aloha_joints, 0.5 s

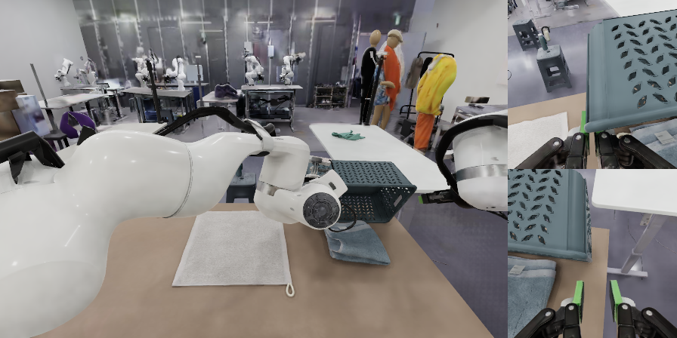R joints 15 -15 -28 -143 82 172 -100, 550 -570 194, 78 5 -63, 11 -99 6, 30. L joints -63 39 15 -79 75 145 -97, 614 -214 179, 90 -11 -42, -16 -99 -7, 4. Camera -65 -57 582, 90 2 -43, 2 -100 0
[-1.098, 0.685, 0.261, -1.380, 1.307, 2.523, -1.699, 0.05, 0.264, -0.267, -0.480, -2.504, 1.429, 3.008, -1.746, 0.35]

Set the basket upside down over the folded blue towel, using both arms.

[-1.339, 0.698, 0.410, -1.564, 1.708, 2.330, -2.184, 0.02, 0.147, -0.323, -0.520, -2.523, 1.202, 2.909, -1.639, 0.71]
